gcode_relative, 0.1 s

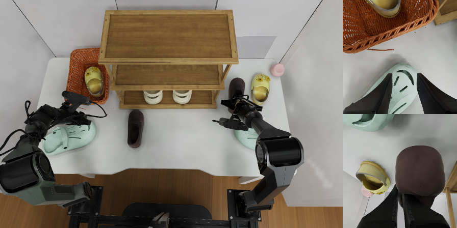R 407 -314 88, 53 -27 -80, 24 96 -16, 4. L 308 368 125, 33 -10 -94, -29 -96 0, 36. Camera -25 -31 1021, 37 2 -93, 4 -100 -1

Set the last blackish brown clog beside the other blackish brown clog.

T1 G91 G1 X-11.8 Y4.5 Z9.1 A-2.1 B0.8 C0.0 S0.0
T2 G91 G1 X0.0 Y0.0 Z0.0 A0.0 B0.0 C0.0 S35.5
